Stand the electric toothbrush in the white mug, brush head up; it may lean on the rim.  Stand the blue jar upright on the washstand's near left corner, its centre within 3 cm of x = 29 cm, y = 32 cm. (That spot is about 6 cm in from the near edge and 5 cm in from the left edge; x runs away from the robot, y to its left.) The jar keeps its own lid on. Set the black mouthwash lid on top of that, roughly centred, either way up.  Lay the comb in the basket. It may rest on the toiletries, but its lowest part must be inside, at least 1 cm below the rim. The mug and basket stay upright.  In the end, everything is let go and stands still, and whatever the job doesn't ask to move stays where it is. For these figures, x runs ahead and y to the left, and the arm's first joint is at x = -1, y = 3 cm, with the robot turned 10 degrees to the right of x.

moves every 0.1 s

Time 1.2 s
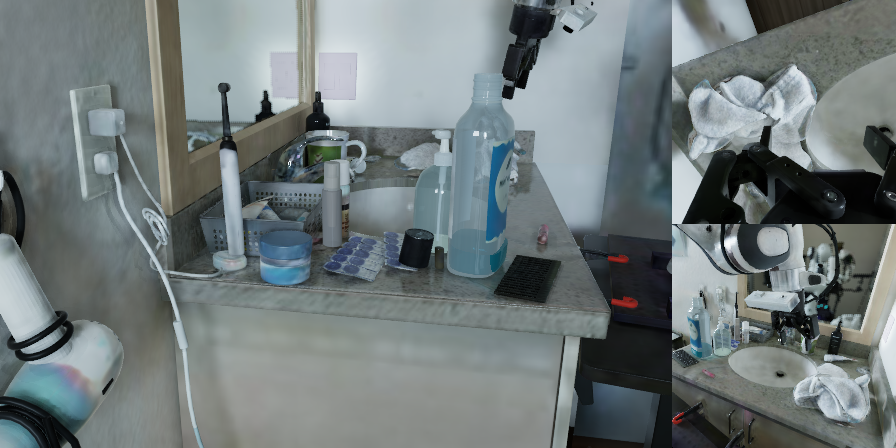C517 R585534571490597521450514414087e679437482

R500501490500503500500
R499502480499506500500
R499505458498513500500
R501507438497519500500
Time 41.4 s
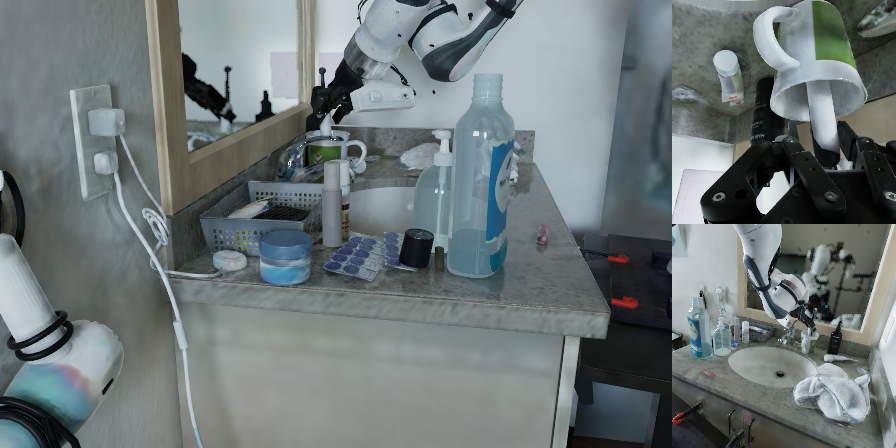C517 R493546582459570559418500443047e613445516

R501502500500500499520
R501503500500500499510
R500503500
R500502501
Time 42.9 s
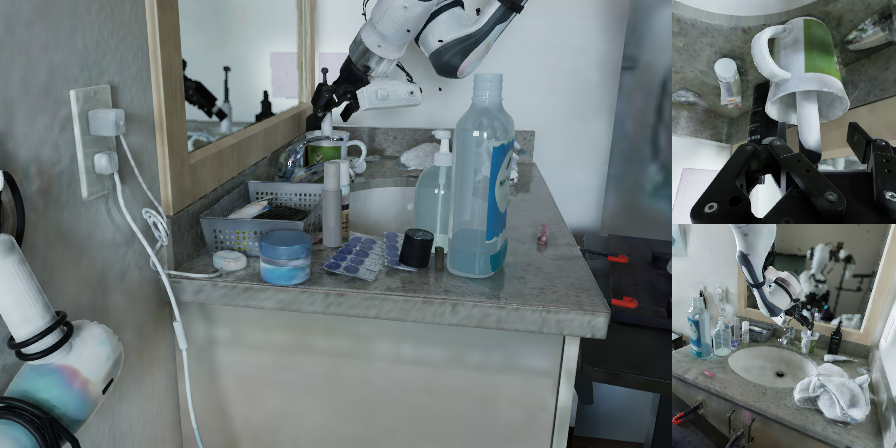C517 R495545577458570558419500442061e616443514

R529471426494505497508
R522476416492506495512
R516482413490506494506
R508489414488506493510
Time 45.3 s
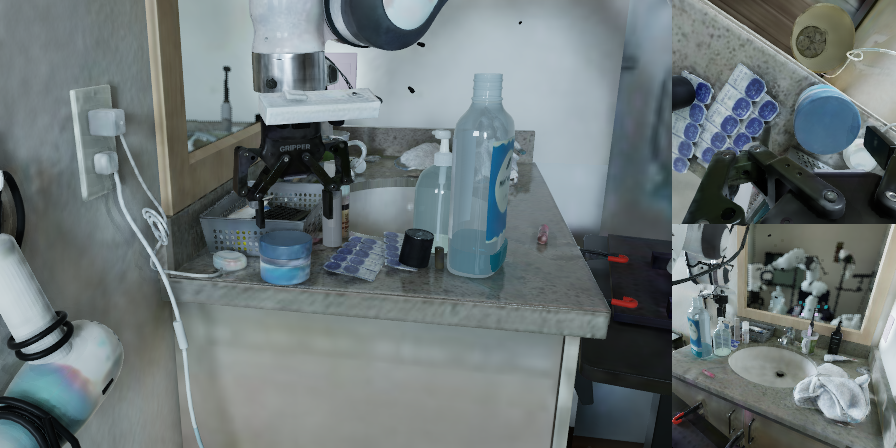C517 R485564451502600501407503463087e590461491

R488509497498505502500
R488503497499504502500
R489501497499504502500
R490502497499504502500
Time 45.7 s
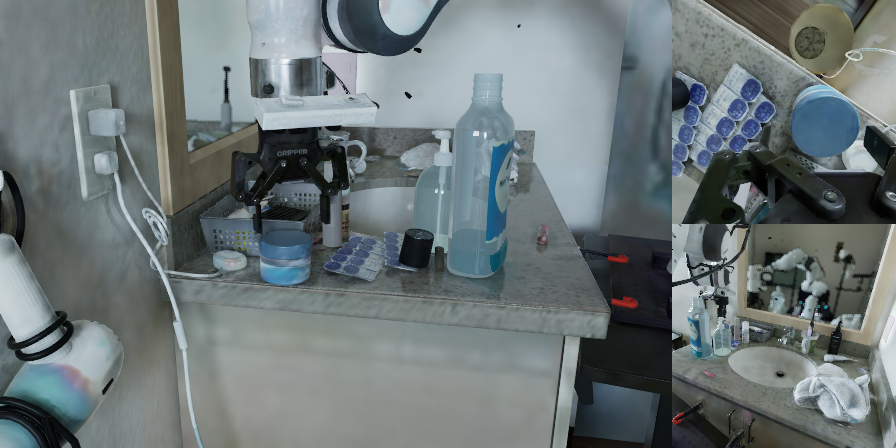C517 R484565451502600501407502464087e589462491

R491503497499504502500
R493503497499504502500
R495503497
R497502498
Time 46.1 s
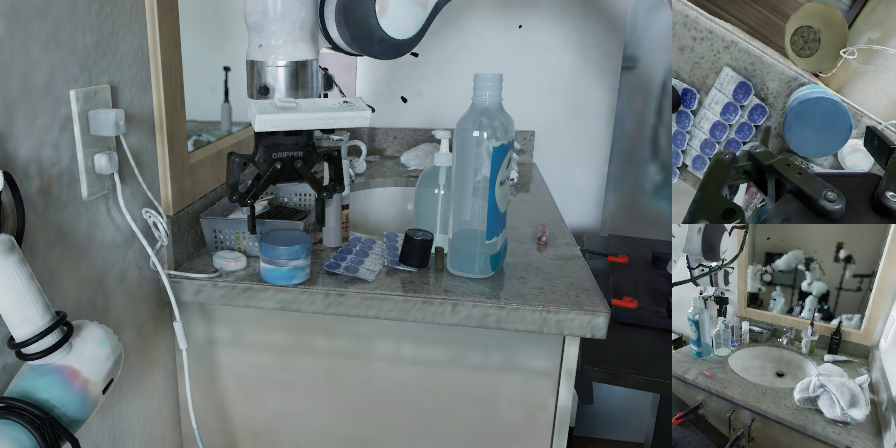C517 R482566450500600500406500467087e589462490

hold
hold
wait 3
R502505500
R502509500
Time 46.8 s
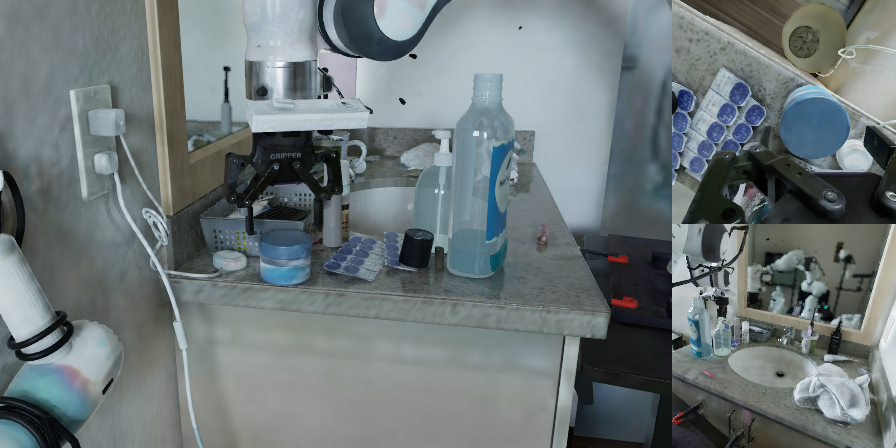C517 R482566450500600500405500467087e589463490

R503521500
R503531501
R504533501
R504530502
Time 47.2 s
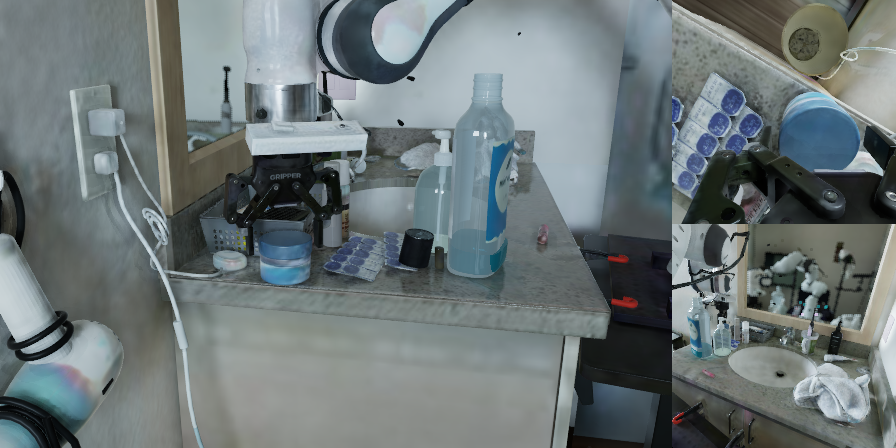C517 R482574450500600499405500468087e587465490

R503518502
R503508503
R503501503
R503499503
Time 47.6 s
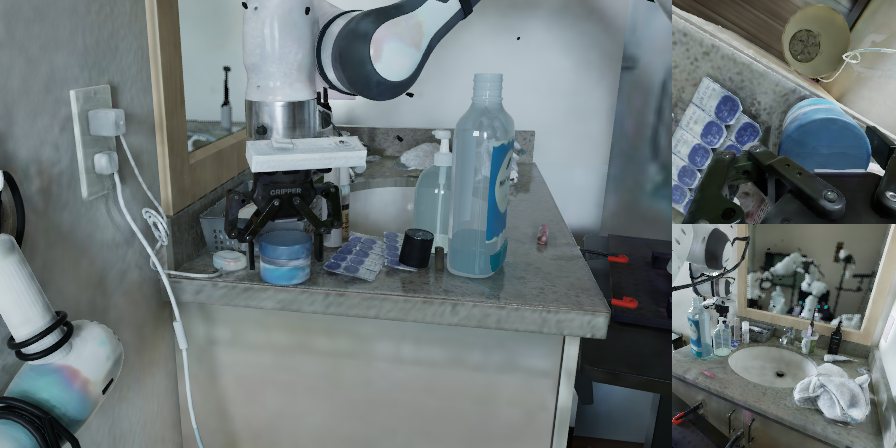C517 R482578449501600498405500468087e585467490

R503499503
R503499504
R503499504
R503499504
R504499503
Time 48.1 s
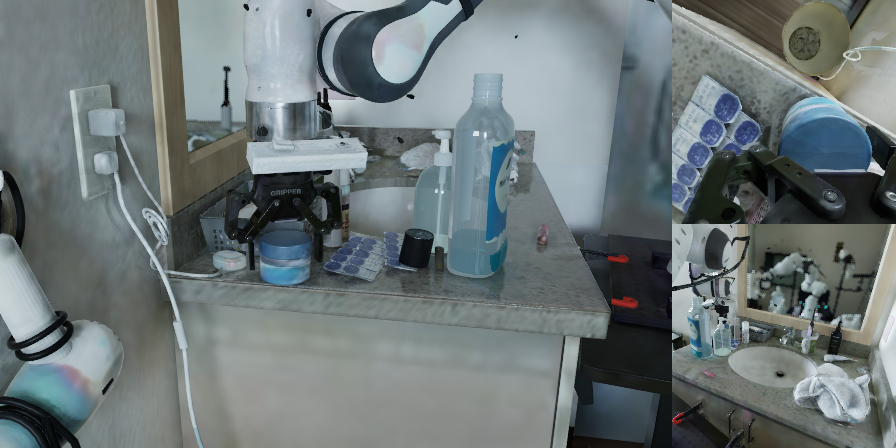C517 R482578450500600500405500467087e586467490

R503498502
R503497501
R502497501
R501499501
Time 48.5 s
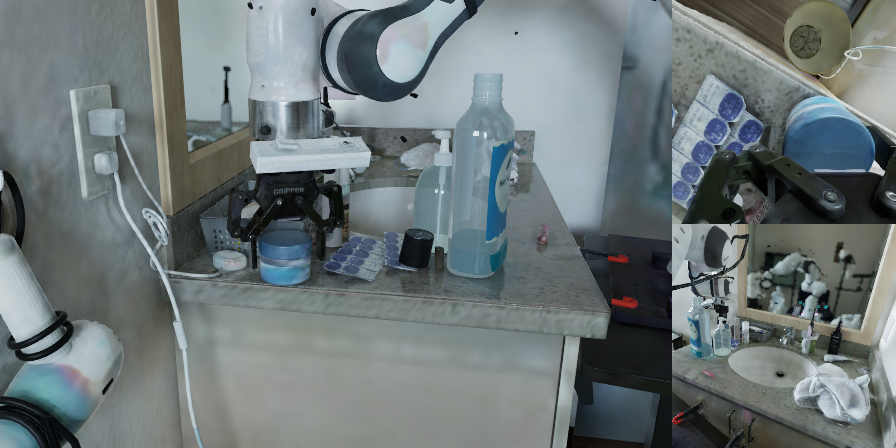C517 R482577450500600500406500467087e586466490

hold
hold
hold
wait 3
R499500500499500500460
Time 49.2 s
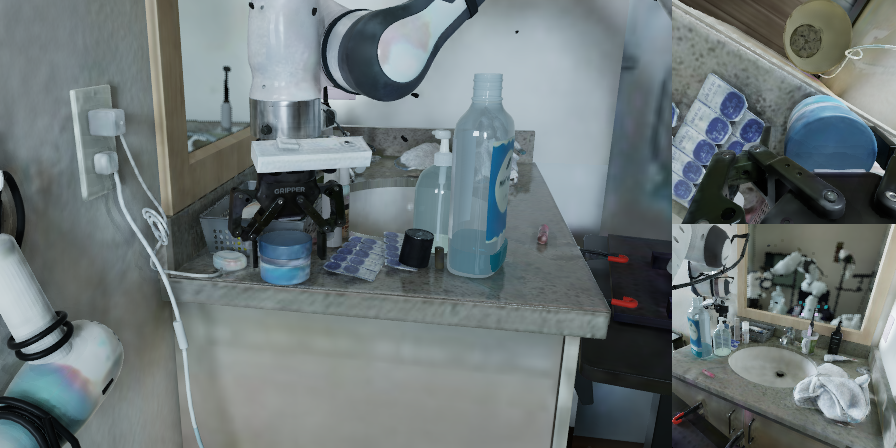C517 R483577450500600501405500467086e586466490

R499500499499499500460
R500500499500499499460
R500501499500499499460
R501501498500499499460
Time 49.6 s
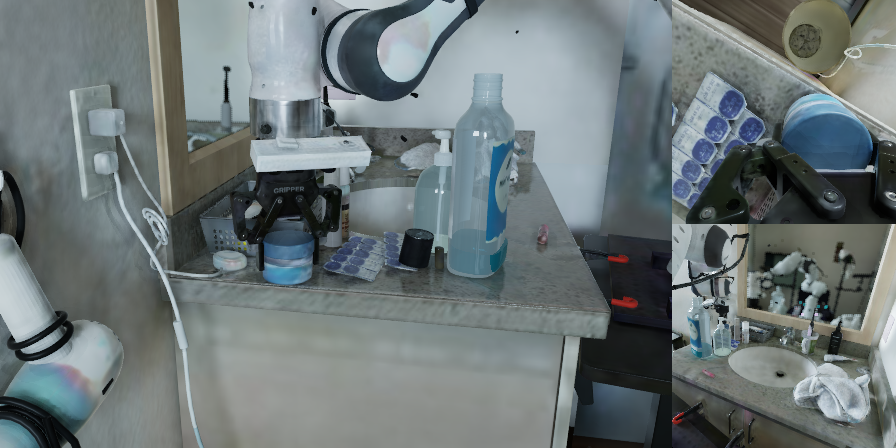C517 R482577451500600500405500467069e586466490

R500501498500499499460
R500501498500499499460
R500501499
hold
hold
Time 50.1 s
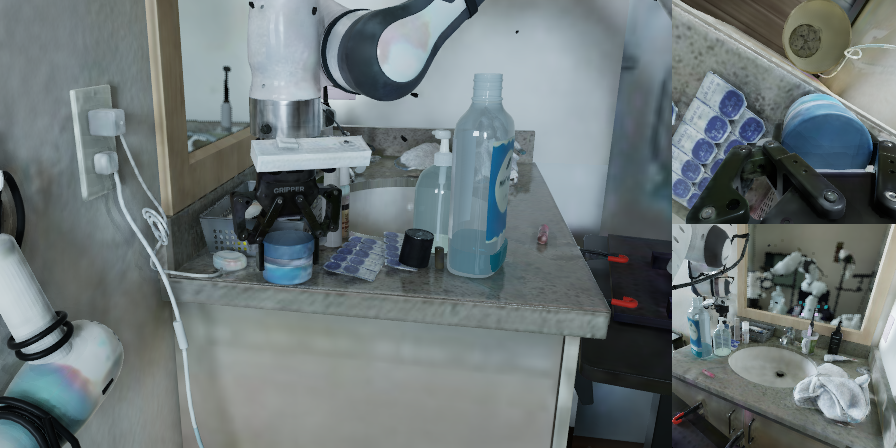C517 R482577451500600500406500467069e586466490

hold
R500490499
R500480499
R505464496
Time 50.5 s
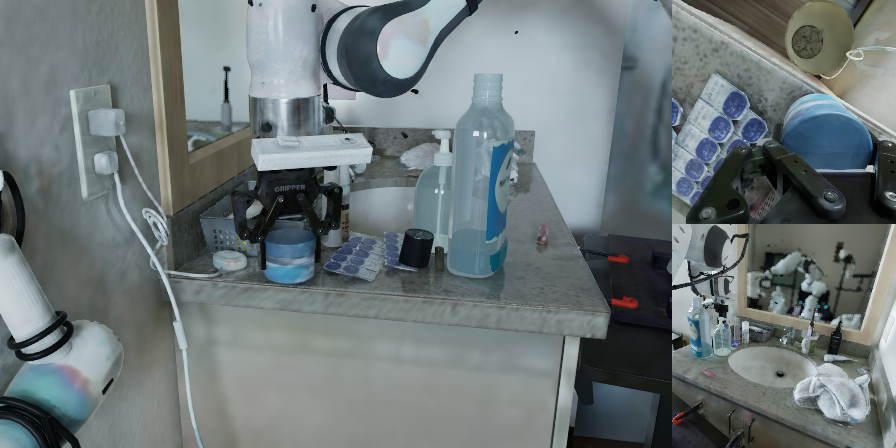C517 R483576450501600501406501466069e587465490

R510451494
R529444488502499501490
R545441482503498501490
R567450476504497500490
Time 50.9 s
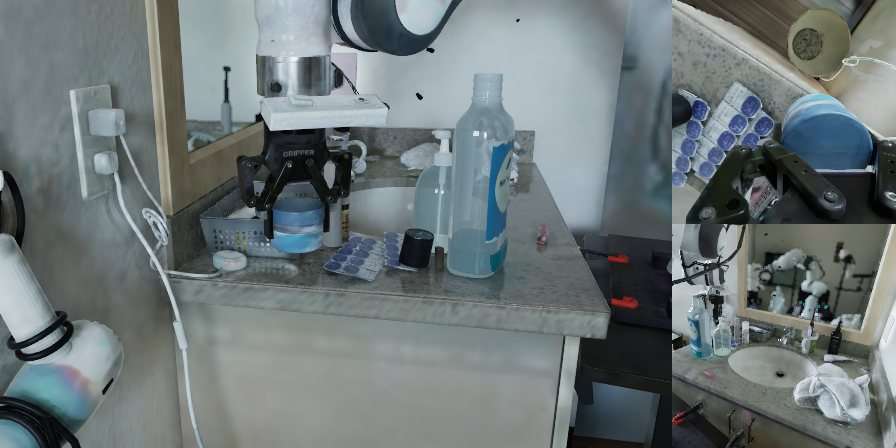C517 R488563445500600502407501462069e593459489

R583458474504497500490
R594469475505497501490
R598476478505498501490
R599484483504497502490
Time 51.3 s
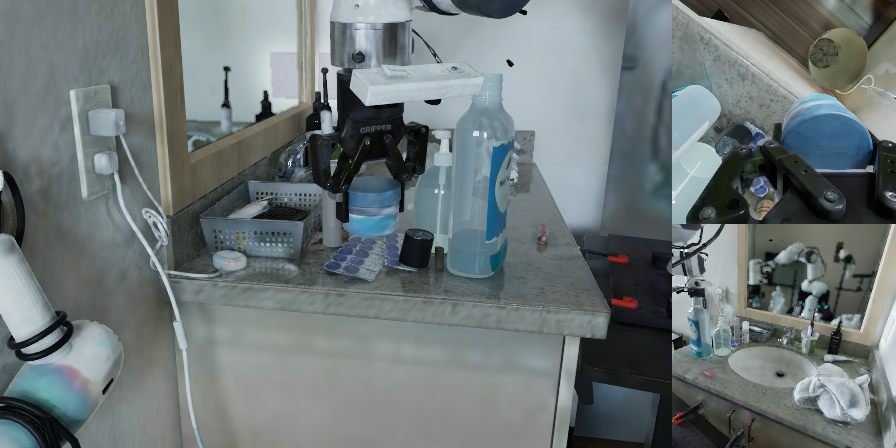C517 R512554433502600508411505455069e607446486

R597489486503497503490
R595498493501495504490
R593505499499495504490
R588516510496493504490
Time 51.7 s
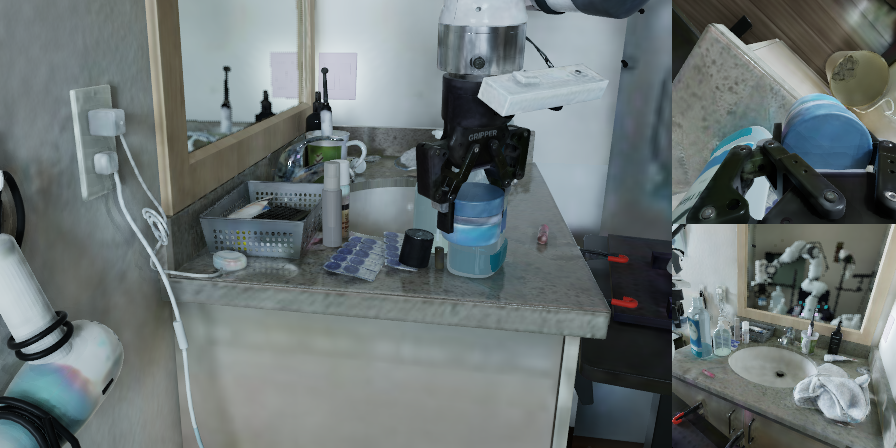C517 R537555427503599510414508449069e623438483

R583525520494491504490
R569532528493491504490
R558535533492492505490
R540531528493494505490
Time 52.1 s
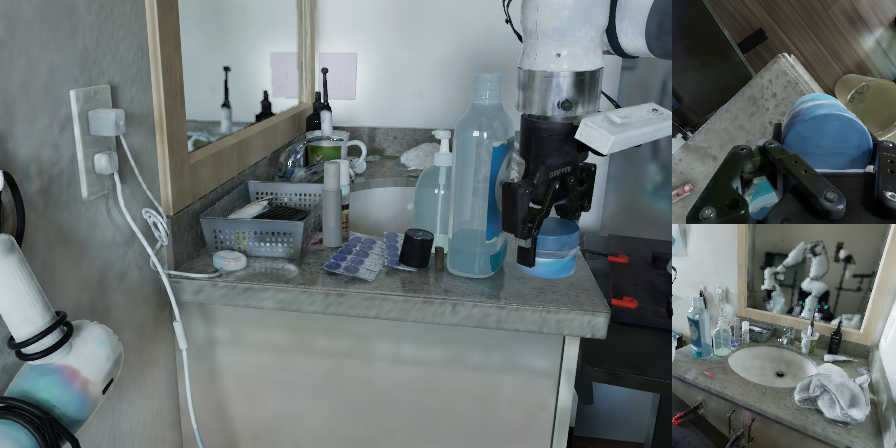C517 R562568432505600505421507439069e639434483

R526527523494496505490
R512518514495498505490
R503512508496500505490
R497506503496501505490
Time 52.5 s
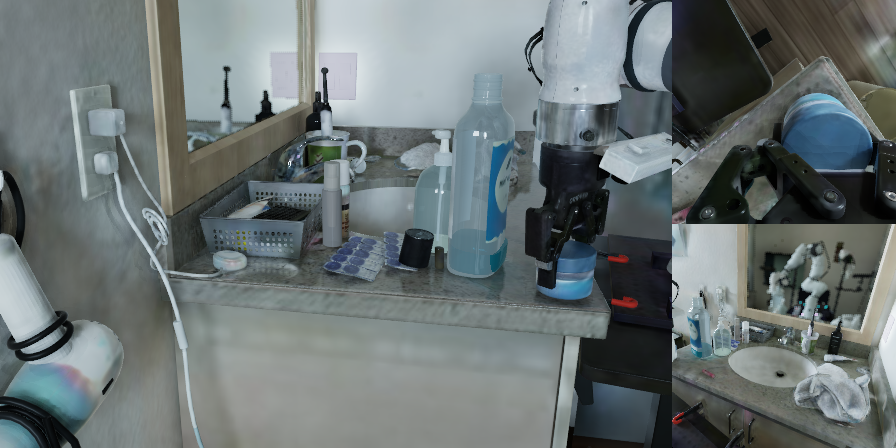C517 R569576437504600503424505435069e641433483

R494504500497502504490
R493501499497502504490
R493500499497502503490
R494500499497502503490
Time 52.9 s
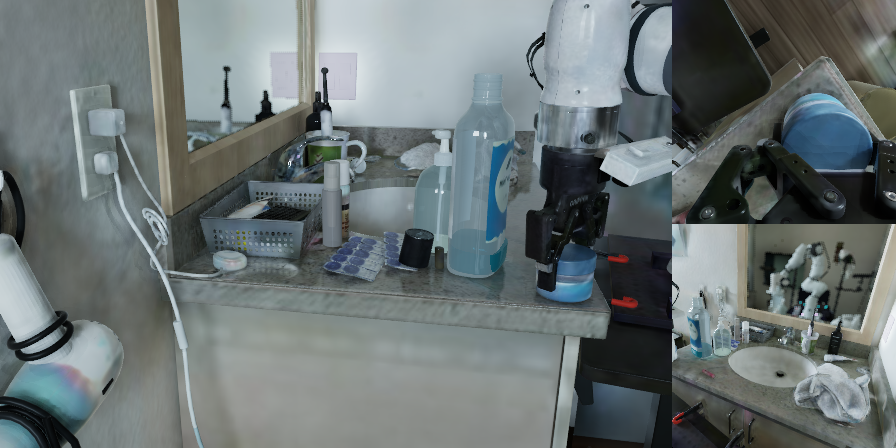C517 R569577437503600502424504435069e641433483

R494500499498502503490
R494500499498502503490
R494500499498502503490
R495500500498502502490
R497500500
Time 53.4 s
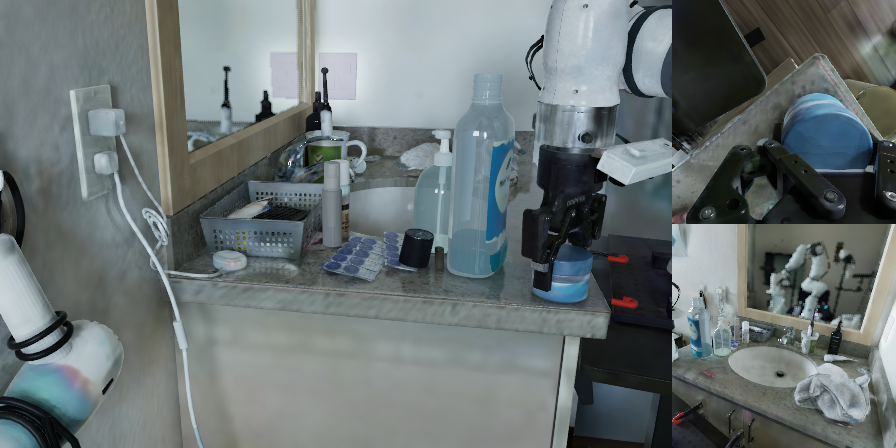C517 R567577437501600501423501436069e640433483

R499499500
hold
hold
hold
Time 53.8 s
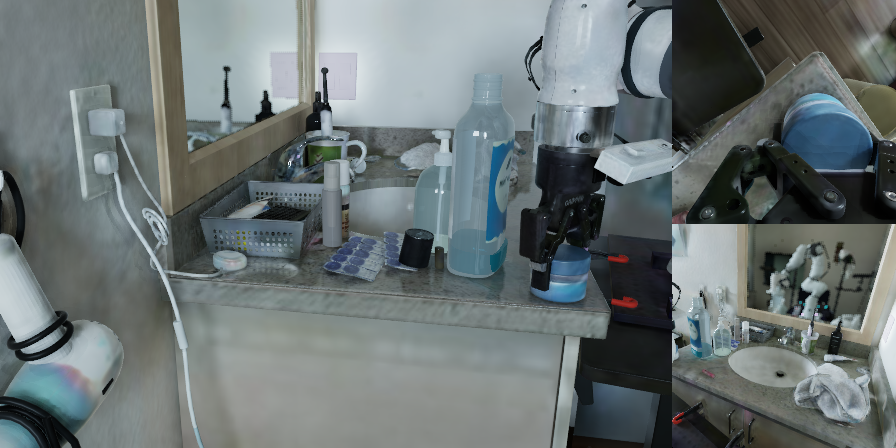C517 R567577437500600500423500436069e640433483

R501499499500500500519
R501499499500500500519
R501499500500500500519
R501499500500500500512
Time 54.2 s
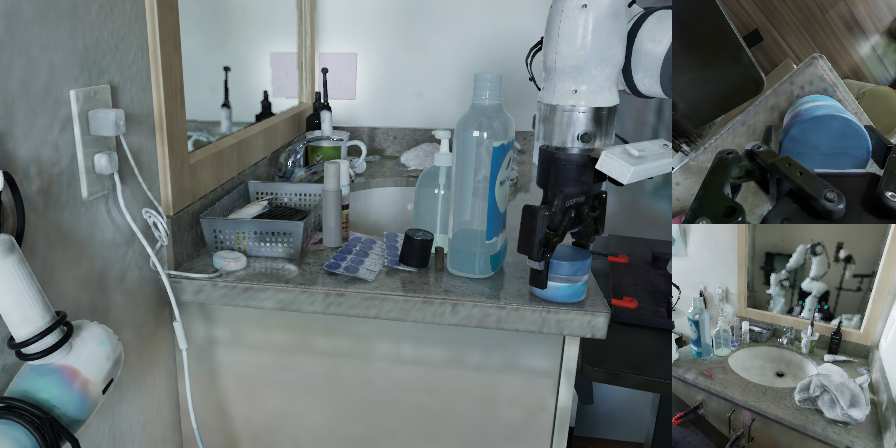C517 R567577437501600500423500437086e640433483

hold
hold
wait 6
R501488502
R502478502
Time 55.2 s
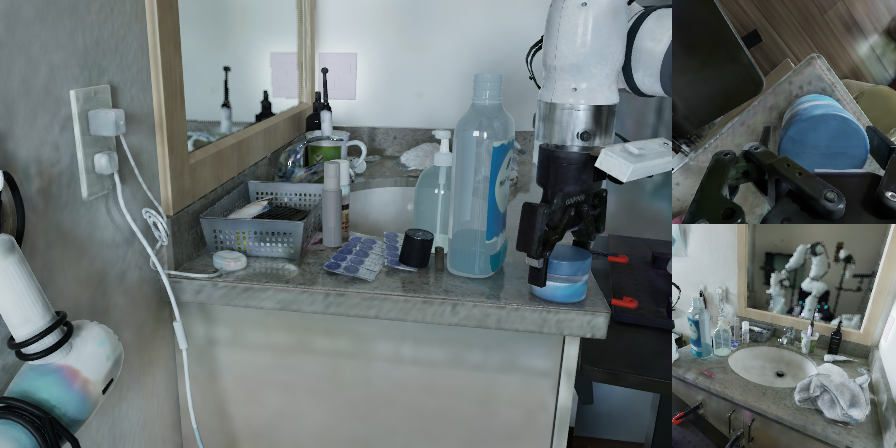C517 R567577437500600499422500437087e641433483

R501461501
R500448500502498499500
R489435490502494497494
R478428481503491494494
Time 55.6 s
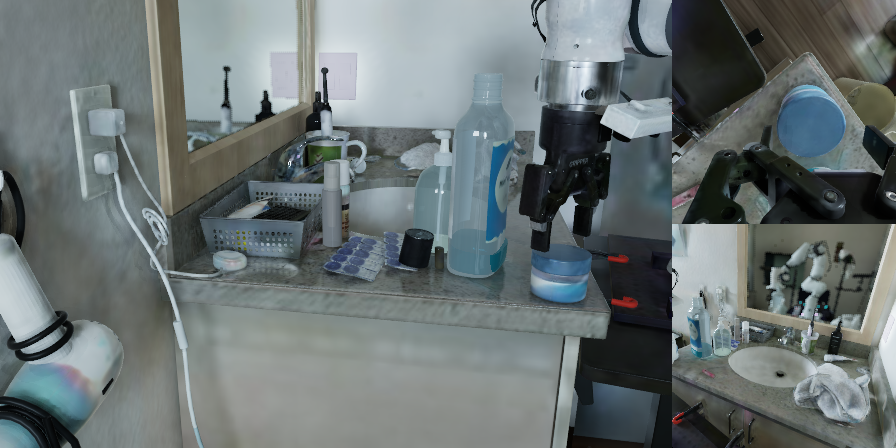C517 R566563436501600501424501435083e652432483

R464429475502487491490
R453433473501484488495
R440446482500481485491
R429459490500478482495
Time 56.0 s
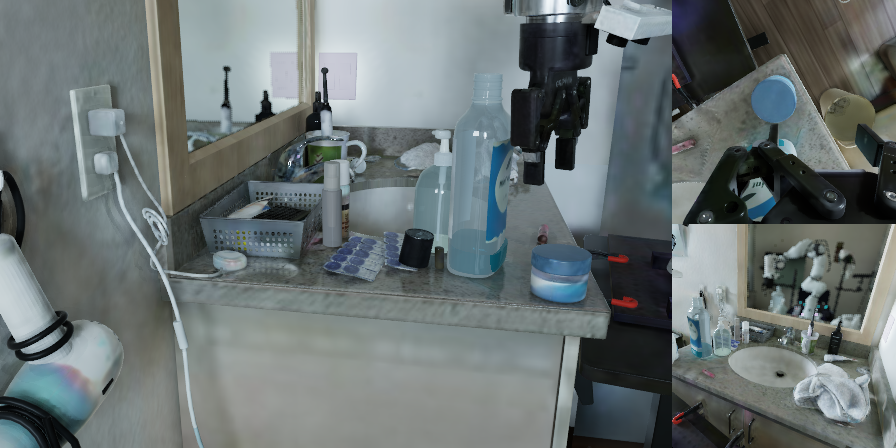C517 R557540428508600501436506424073e648433484

R421476504498476480492
R415489513496474478500
R418505526495473478494
R423515534494473479500
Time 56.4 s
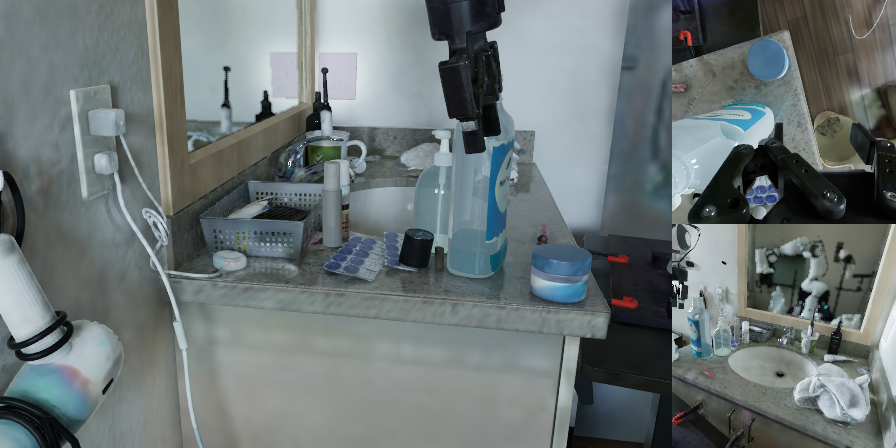C517 R537533431525597501460511409065e624438485

R434529545492474480500
R444537554492475482500
R456546561491477483500
R465552566491479485500
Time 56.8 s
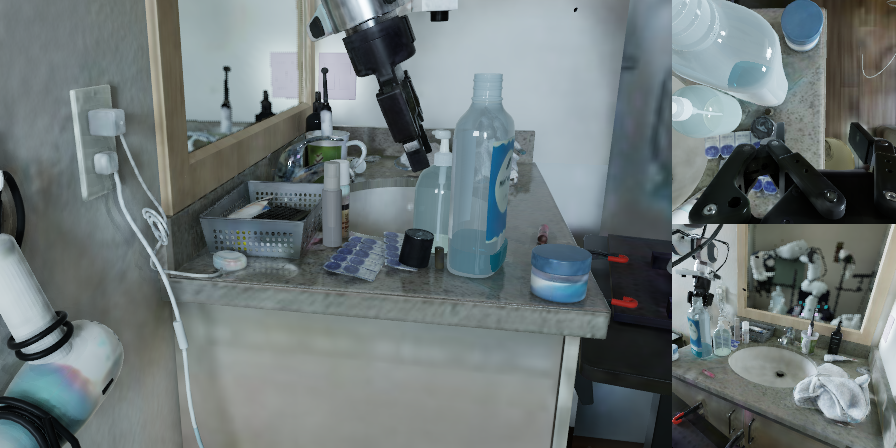C517 R524542445540592500486506401064e604448489

R477554560493483487500
R486554554495485489500
R496548538498490492500
R503542526500493495500
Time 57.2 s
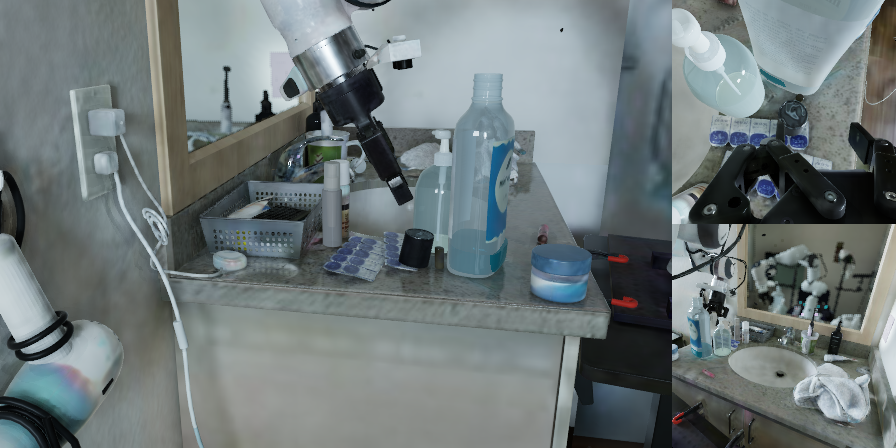C517 R521555457549587498500498400064e595455493

R502529518502496497500
R500519515502498499500
R497514514503499501500
R496512514503499501500
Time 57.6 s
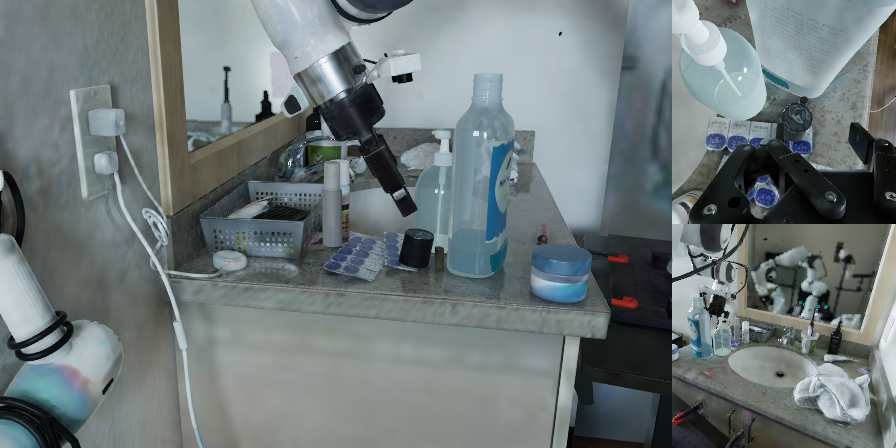C517 R523558457551586499502497400064e594457494

R496512514503499501500
R496512514503499501500
R497512512
R498510508
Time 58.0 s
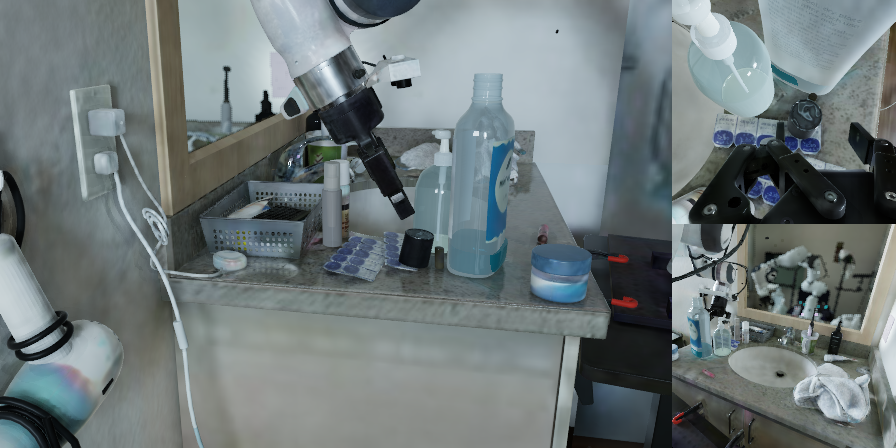C517 R522560460550587501502500400064e594457494

R499506505
R499503501
hold
R499498499
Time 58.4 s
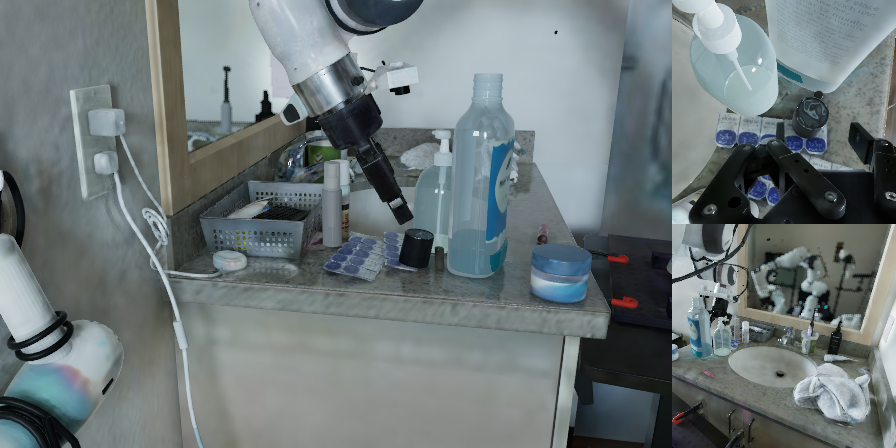C517 R522562461550586501502500400064e593457495

R499498499
R499498499
R499498499
R499498499
R499498499
R499498499
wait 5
R505507501
R508513501
R514524502
R519533502
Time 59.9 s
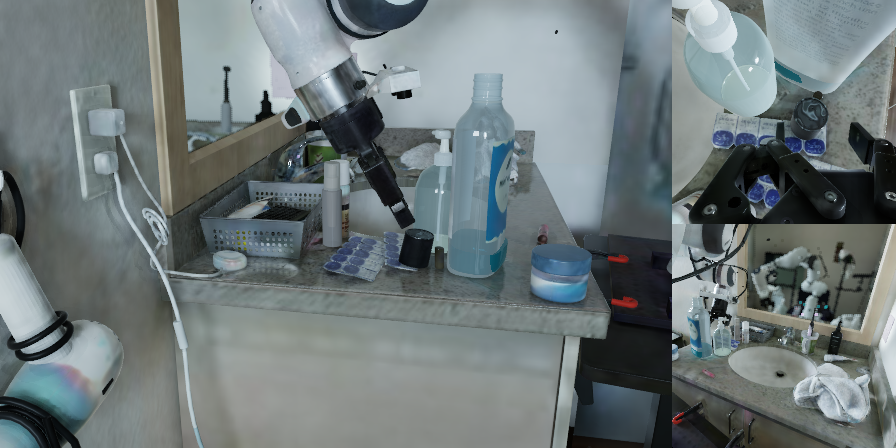C517 R523564461550586501503500400064e593457495

R520533502
R518529503
R513519504
R508511504
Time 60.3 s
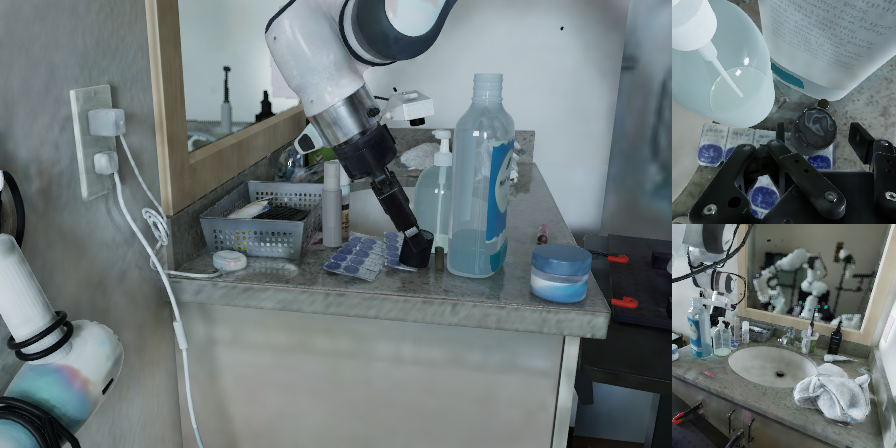C517 R527571460551586502503500400064e593457495

R505506504
R503503503
R503503503
R503502503
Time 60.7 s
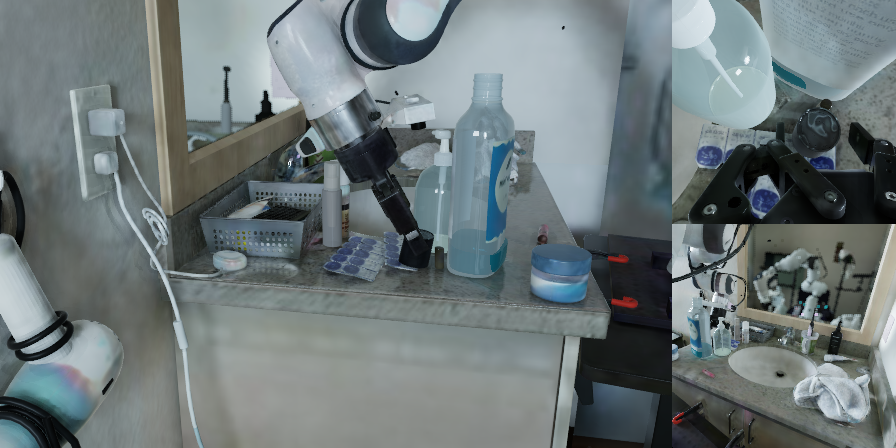C517 R527573461551586501503500400064e593457495

R503501502
R502499501
R502498500
R501498500
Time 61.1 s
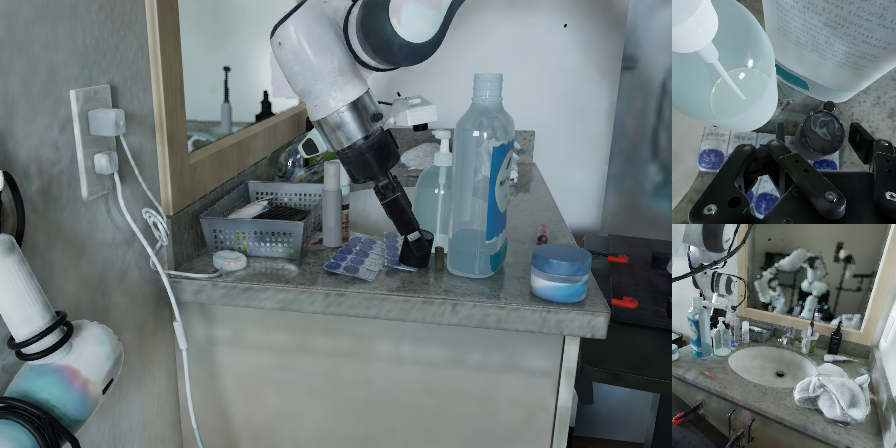C517 R528573462550586501503500400064e594457496

hold
hold
hold
hold
hold
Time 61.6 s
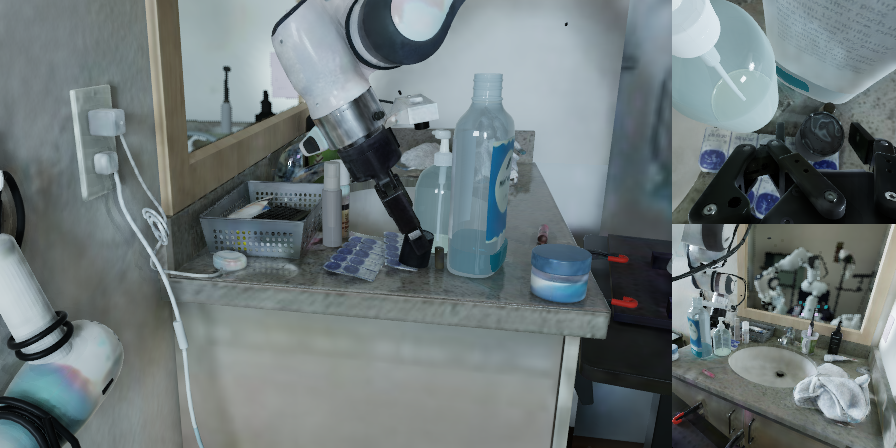C517 R528572462550587502503500400064e594456496

R499500499500501500460
R499500499500501500460
R500500499500500500460
R500500499500500500460
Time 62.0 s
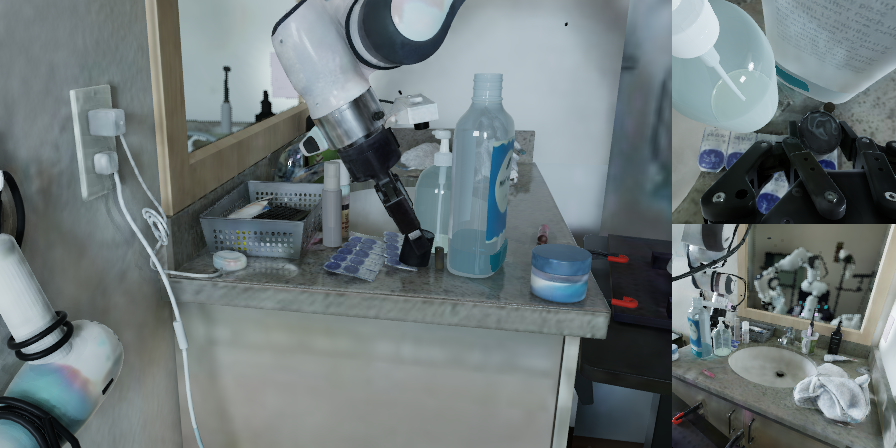C517 R528572462550587502502500400042e594456496

R500500499500500500460
R500500499500500500460
R500500499500500500460
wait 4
R497491499
R494481499
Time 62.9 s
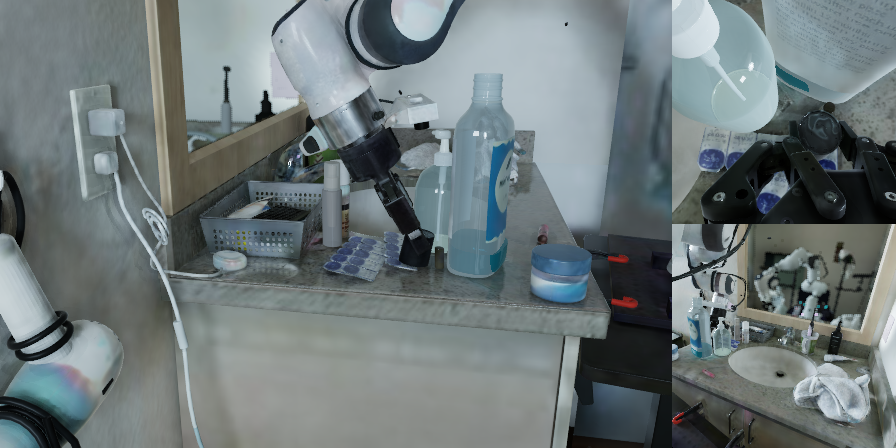C517 R528572462550587502502500400042e594456495

R492467492500498499490
R492455485500495498490
R494441469500490497490
R495433457501485497490
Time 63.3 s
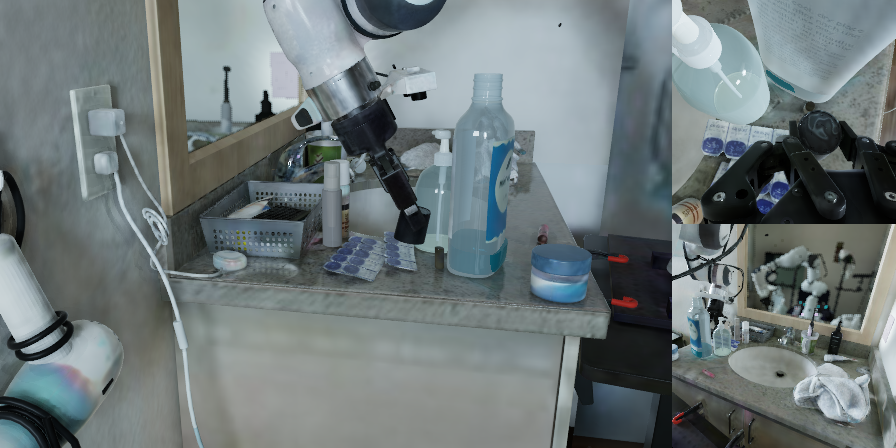C517 R526560456549587504507500400042e595455493

R502431451502479496490
R507433451502475496490
R518444459503471495490
R527454467503468494490
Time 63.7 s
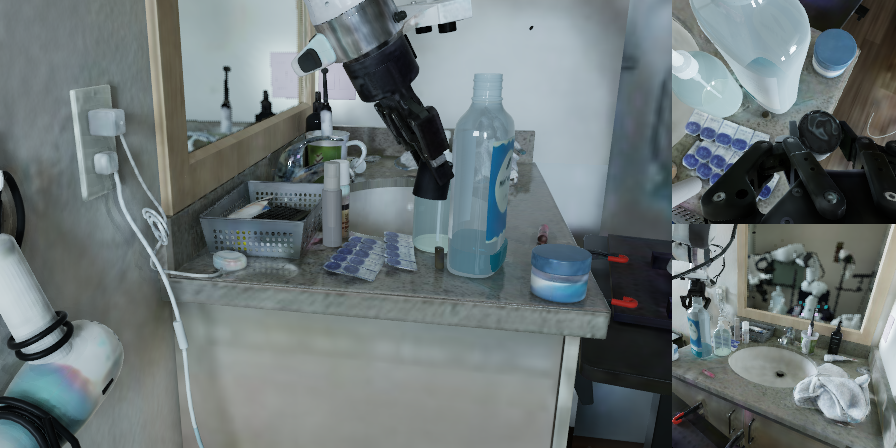C517 R530541439549586517531502405042e597454485

R540468477503466493490
R549477485504464493490
R558489495504463493490
R565497503505463494490
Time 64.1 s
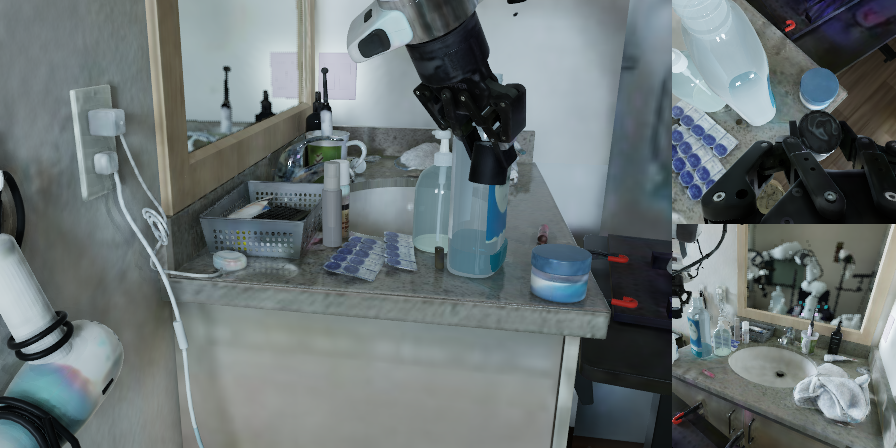C517 R543536430545583533558501418042e601452479

R564510514505466495490
R560521522504469496490
R547535529503476498490
R536544534502481499490
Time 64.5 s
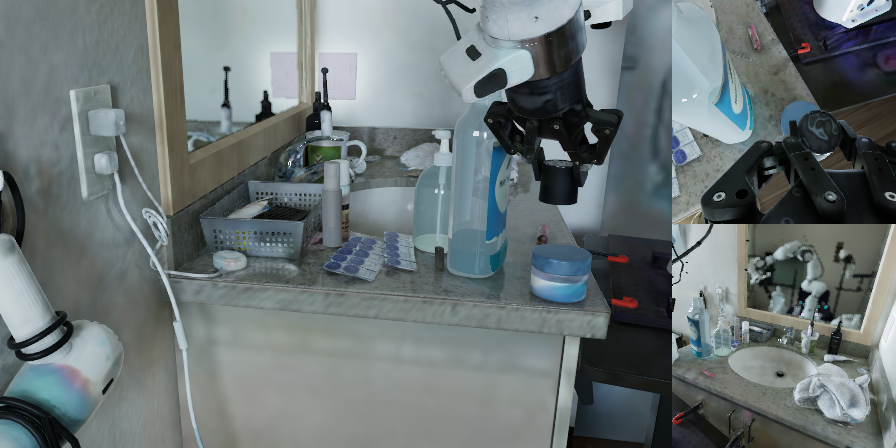C517 R564543431537579550581500441042e612444478

R522540531501487499490
R511534526500491499490
R502518517499494500490
R497506510499495500490e508496500
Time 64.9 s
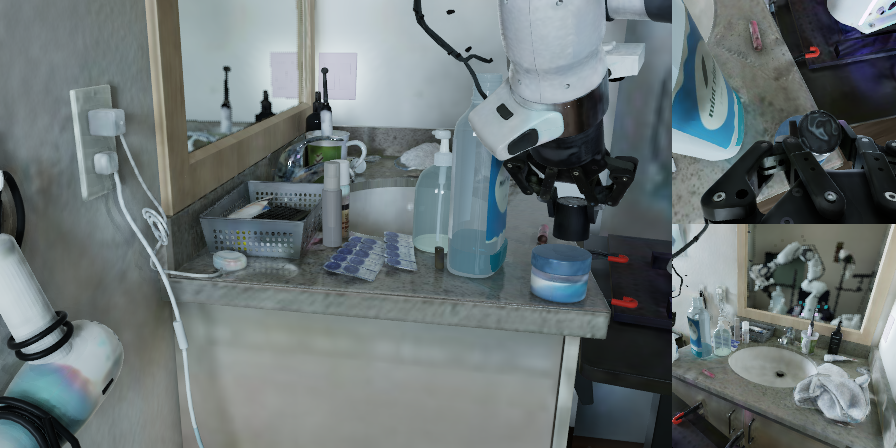C517 R570554437534577553584500446042e615443479

R494498505499496501490
R493494503499496501490
R494494502499497501490
R494494502499497501490
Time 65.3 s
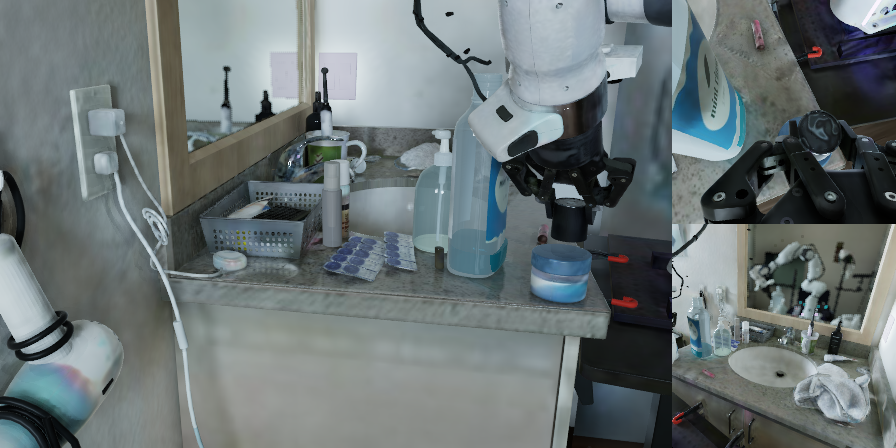C517 R569554438533577554585500447042e616442479

R495495502
R497497501
hold
hold
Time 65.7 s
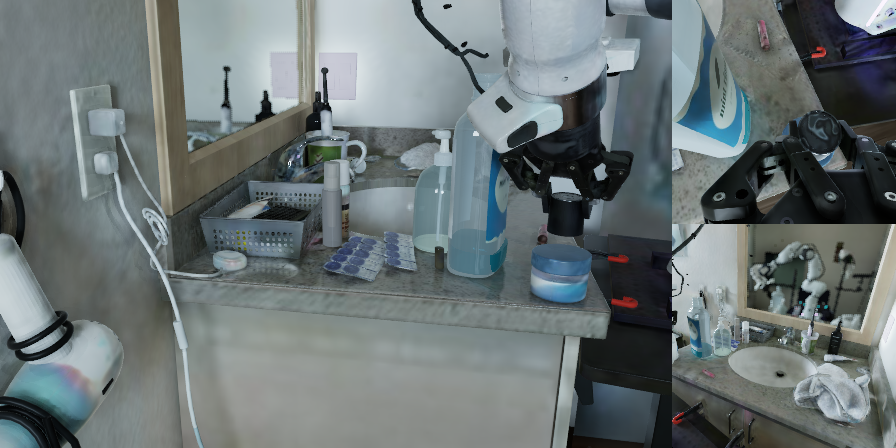C517 R568553438532578554586500449042e617441479

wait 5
R499507500
R499513500
R499517500
R499519500
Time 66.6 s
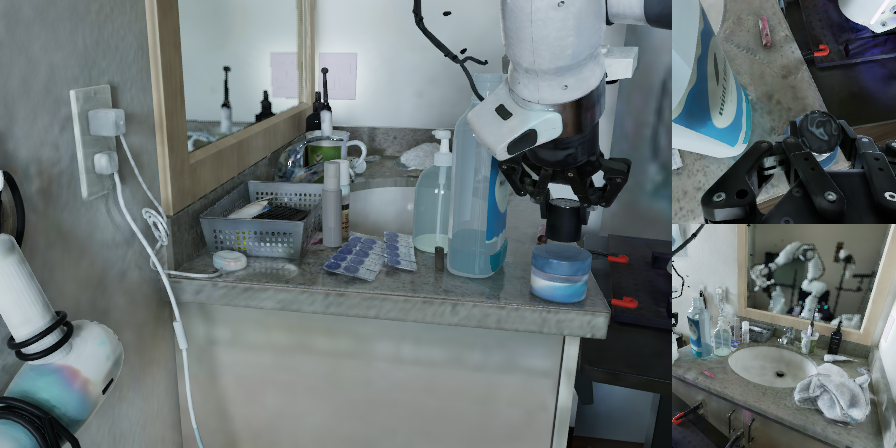C517 R568555439531578554586500450042e616442479

R500517499
R500514498
R500509497
R500506497
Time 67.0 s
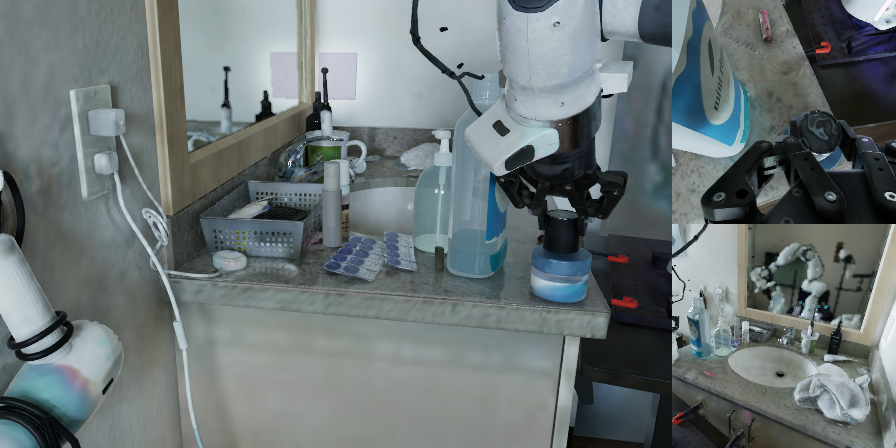C517 R568559439531578554587499450042e615443479

R500504497
R500503497
R500503497
R500503497
R500503497
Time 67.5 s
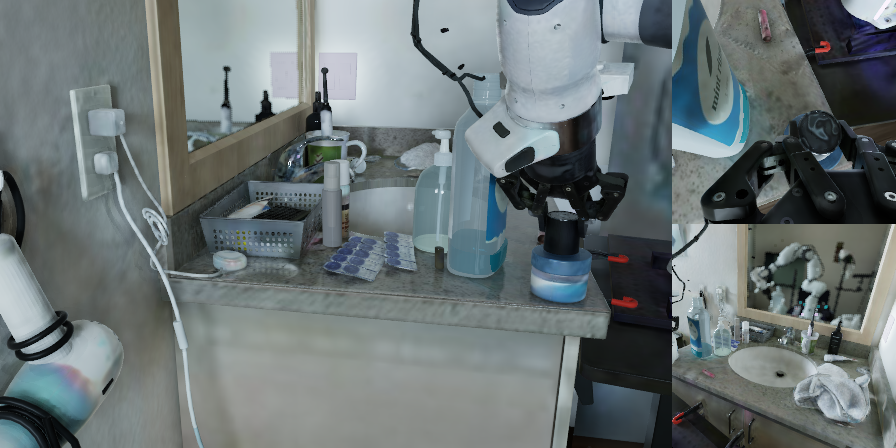C517 R568559439531578554586500450042e614443478

R500502497
R499501498
R499500498
R499500498
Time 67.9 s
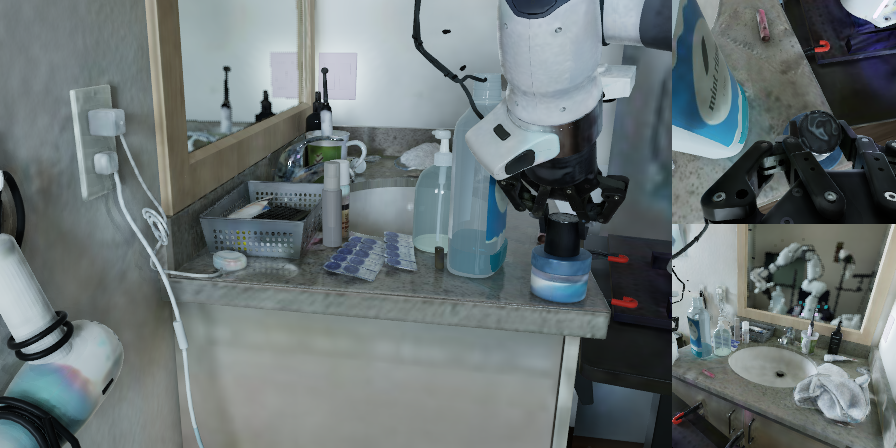C517 R568559439532578554586501449042e614443478

R499500498
R499500498
R499500499499500499526
R500500499500500499526
R501500500500500499526
